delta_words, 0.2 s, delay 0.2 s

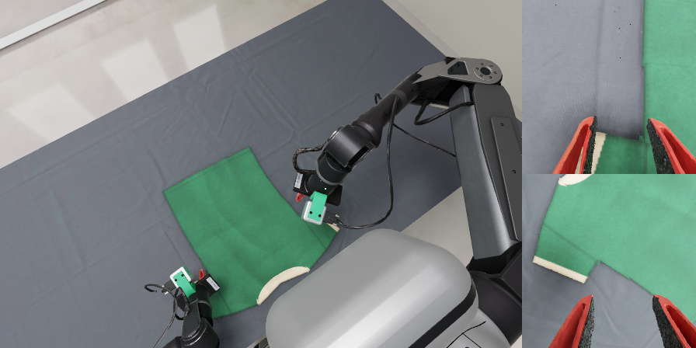R 116 713 183, -21 96 -19, -94 -15 30, 40. L -179 883 2, -23 82 52, 81 -14 57, 35. Camera 926, 0 94 33, 100 0 0

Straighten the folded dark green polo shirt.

R right 0 tipaway 0 open 1 L right 10 up 1 away 12 tipaway 4 cw 2 tipleft 5 open 1
